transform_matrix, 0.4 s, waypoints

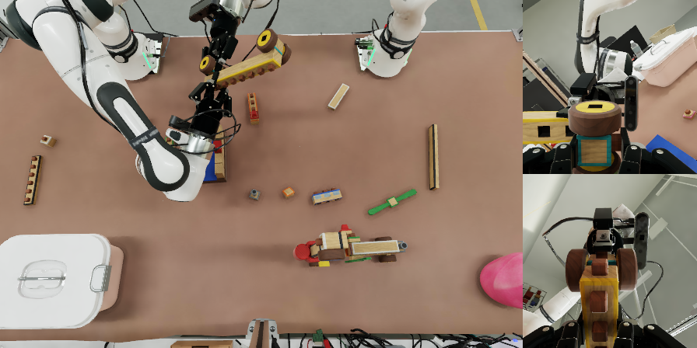R 315 -98 319, -90 32 30, 3 -63 78, 32. L 269 -127 298, 96 -20 -17, -26 -76 -60, 43. Camera 830 28 933, -35 -2 -94, 0 100 -2
right matrix: -0.436 0.034 -0.899 0.315 -0.708 -0.630 0.320 -0.098 -0.555 0.776 0.298 0.319; gripper: 0.032
left matrix: 0.009 -0.264 0.964 0.269 -0.622 -0.756 -0.202 -0.127 0.783 -0.598 -0.171 0.298; gripper: 0.043

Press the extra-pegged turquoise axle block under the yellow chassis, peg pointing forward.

right matrix: -0.436 0.037 -0.899 0.314 -0.709 -0.630 0.317 -0.099 -0.555 0.776 0.300 0.319; gripper: 0.000
left matrix: 0.004 -0.260 0.966 0.262 -0.625 -0.755 -0.201 -0.126 0.781 -0.602 -0.166 0.300; gripper: 0.003
